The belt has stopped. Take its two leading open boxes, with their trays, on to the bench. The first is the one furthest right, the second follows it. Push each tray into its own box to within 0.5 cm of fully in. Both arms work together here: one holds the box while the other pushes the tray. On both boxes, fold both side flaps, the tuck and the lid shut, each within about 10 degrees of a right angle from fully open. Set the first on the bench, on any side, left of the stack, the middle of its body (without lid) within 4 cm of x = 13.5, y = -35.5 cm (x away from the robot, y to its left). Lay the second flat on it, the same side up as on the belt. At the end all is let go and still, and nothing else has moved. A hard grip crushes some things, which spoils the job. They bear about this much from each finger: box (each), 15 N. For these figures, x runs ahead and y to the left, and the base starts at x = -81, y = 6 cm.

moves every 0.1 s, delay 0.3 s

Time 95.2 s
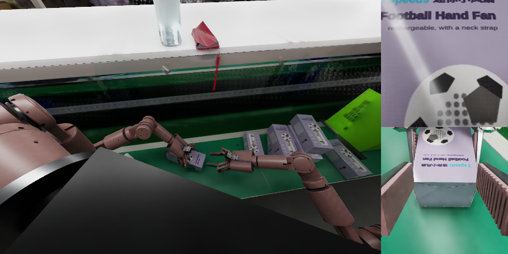C552 R520642309423557529535501594051e617617234 L508662313565572475465500407078e397619308 E520553

R499501501500500500517 L494482502
R499501501501500500512 L488465504
R490501504500500500507 L486464506
R481502507 L484466506
R478501508 L473478507
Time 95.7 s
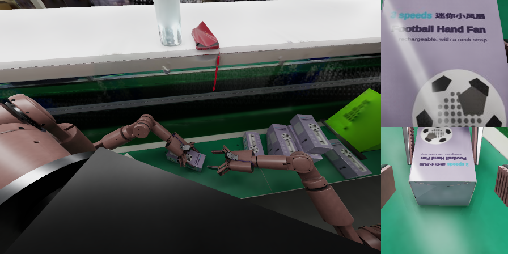C552 R520642309423557529536500593076e616618234 L507657313565572475465500406080e396619309 E520553

R478502507 L462490508
R478504507502500497500 L456498507
R478505507503501493500 L454501507
R477504506502501492500 L453502507
R477504506502500493500 L454502507
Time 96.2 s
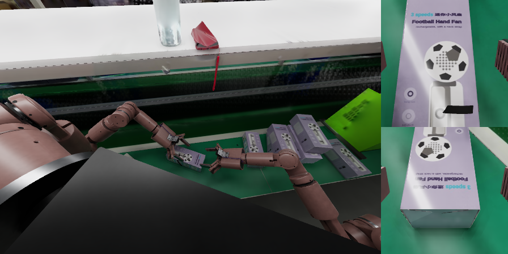C552 R512644312423557529536501593080e610617237 L495644317566571475465501406080e388615314 E520553

R478504507503500493500 L453502507
R478505507503500492500 L453502507
R477505507503500492500 L452502508
R476504506502500493500 L453502507
R487502503501500496500 L473502504
